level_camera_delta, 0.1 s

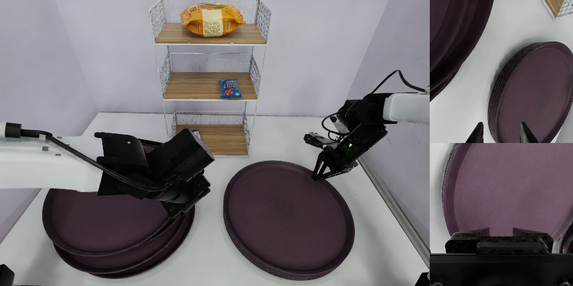R 302 478 402, -47 88 -9, -77 -46 -44, 33. L -33 435 308, 34 83 45, 73 -53 43, 33. Camera 589, 1 66 75, 100 -1 0

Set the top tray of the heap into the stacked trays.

R451493520504515511501 L467516474479519499501
